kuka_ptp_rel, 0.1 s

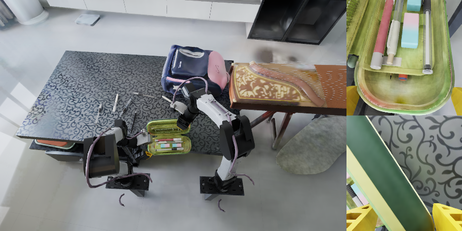R joints 27 99 77 -61 -16 -34, 286 -33 108, -1 31 -95, 88 -45 -15, 54. L joints 12 79 25 -40 50 93, 175 141 31, 13 -75 -65, -98 -19 2, 88. Camera -175 -9 936, 52 3 -86, 5 -100 -1

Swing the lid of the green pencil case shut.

R: PTP_REL {A1 1.93, A2 -2.29, A3 -1.86, A4 0.83, A5 2.92, A6 -0.08}
R: GRIP(53.9)
L: GRIP(86.7)
